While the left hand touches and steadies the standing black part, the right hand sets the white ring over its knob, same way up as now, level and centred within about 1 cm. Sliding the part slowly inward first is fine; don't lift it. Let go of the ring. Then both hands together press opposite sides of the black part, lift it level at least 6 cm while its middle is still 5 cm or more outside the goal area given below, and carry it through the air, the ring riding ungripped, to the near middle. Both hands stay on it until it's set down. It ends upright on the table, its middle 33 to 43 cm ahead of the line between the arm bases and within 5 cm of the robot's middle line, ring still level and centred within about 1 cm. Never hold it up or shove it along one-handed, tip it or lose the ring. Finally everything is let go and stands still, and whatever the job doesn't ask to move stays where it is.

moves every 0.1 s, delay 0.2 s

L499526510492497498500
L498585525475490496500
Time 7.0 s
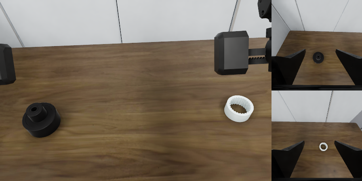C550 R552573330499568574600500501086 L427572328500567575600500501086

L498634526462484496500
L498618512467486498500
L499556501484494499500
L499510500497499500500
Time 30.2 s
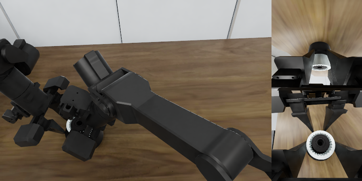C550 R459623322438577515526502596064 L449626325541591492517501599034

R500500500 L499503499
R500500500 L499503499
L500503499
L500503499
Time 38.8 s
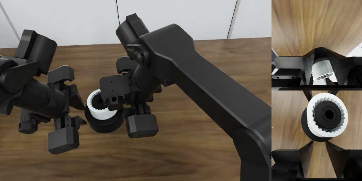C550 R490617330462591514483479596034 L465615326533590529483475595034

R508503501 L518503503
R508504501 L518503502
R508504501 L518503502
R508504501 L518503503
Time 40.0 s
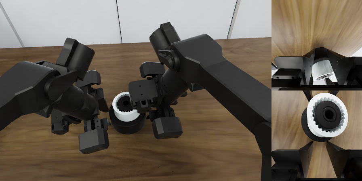C550 R503625332461591514483479596034 L477623329533590529483475595034

R497503498 L507503500
R496503498 L505503500
R495504498 L504504499
R495505498 L505504499
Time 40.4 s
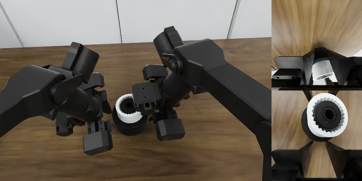C550 R504627332461591514483478596034 L478625329533590529483475595034

R495504498 L505503500
R495504498 L504503500
R496504498 L504503500
R495503498 L504503499
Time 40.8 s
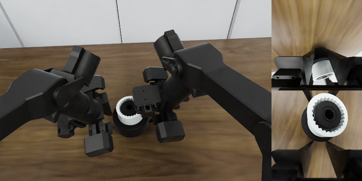C550 R504629332461591514483478596034 L478627329532590529483475595034

R495503498 L505502499
R495504498 L505502499
R495504498 L504502500
R495503498 L504502500
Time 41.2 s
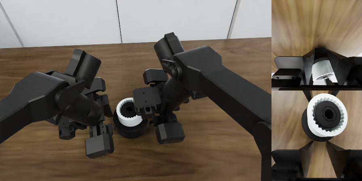C550 R504630332461591514483478596034 L479629329532590529483475595034

R496503498 L505502499
R496503498 L505502499
R495503498 L504501500
R495503498 L504501500
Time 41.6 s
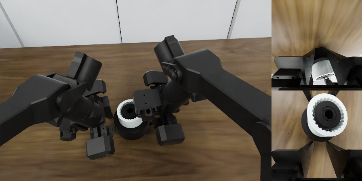C550 R504632332461591514483478596034 L479631329532590529483475595034

R495501498 L504499499
R495501497 L504499499
R495501498 L504499499
R495501498 L504499499
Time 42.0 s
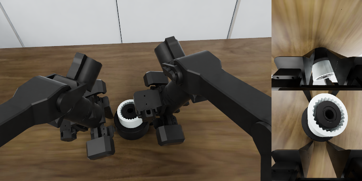C550 R504632332461591514483478596034 L479631329533590529483475595034

R495500498 L504499499
R495500498 L504499499
R495500497 L504499499
R495500497 L504499499
R500501498 L499500498
R504501499 L496500498
R508499500 L491499497
R512499502 L487497497
R510499502 L490497498
R512488502 L488487497
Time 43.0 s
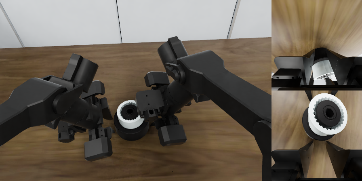C550 R506632332459590512482478596034 L476630328535589529483476596034

R516476502 L483477497
R521470504 L479469498
R521470503 L479470497
R516476503 L484476497
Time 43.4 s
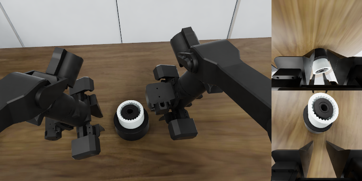C550 R512625334458590513482478596034 L470623327535589529483476596034

R511484502 L489483497
R505493501 L495491499
R502498501 L499496499
hold
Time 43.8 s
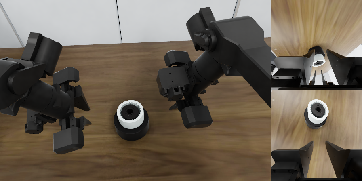C550 R517617335458590513482478596034 L465616326535589529483476596034

hold
hold
hold
hold
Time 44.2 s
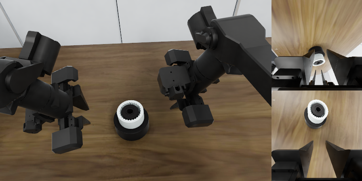C550 R517617335458590513482478596034 L466616326535589529483476596034

hold
hold
hold
hold
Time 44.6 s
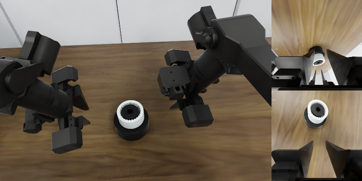C550 R517617335458590513482478596034 L466615326535589529483476596034

hold
hold
hold
hold
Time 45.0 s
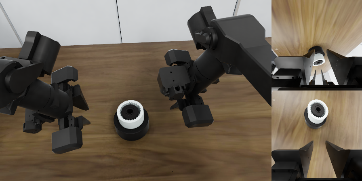C550 R517617335458590512482478596034 L466615326535589529483476596034

done
